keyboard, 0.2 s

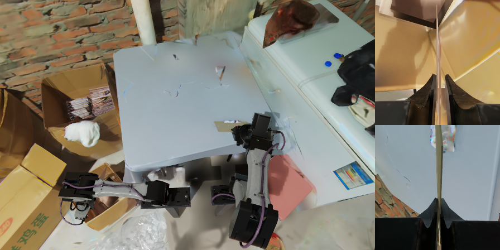R 189 819 415, -2 77 64, -2 64 -77, 2. L -568 1253 235, -25 96 9, -95 -27 18, 10. Camera 1639, -2 88 48, 100 2 0

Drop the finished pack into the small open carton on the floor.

R> r9 w8 i5 x2 L> d1 f17 x10
